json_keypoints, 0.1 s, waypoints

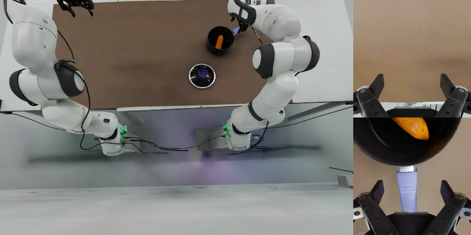R 608 -408 113, 1 1 -100, 92 38 1, 87. L 533 438 329, -7 -2 -100, 1 -100 2, 87. Camera -185 0 1137, 21 -1 -98, -4 -100 0
{"right": {"points": [606.1, -408.8, 233.1, 558.1, -428.3, 112.3, 657.0, -387.5, 113.8]}, "left": {"points": [541.0, 439.7, 448.5, 533.3, 384.0, 329.7, 532.0, 491.4, 328.0]}}

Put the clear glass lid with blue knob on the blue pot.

{"right": {"points": [561.4, -380.8, 264.7, 509.4, -393.5, 144.5, 614.2, -368.1, 144.8]}, "left": {"points": [541.0, 439.6, 448.6, 533.3, 384.0, 329.7, 532.0, 491.3, 328.0]}}
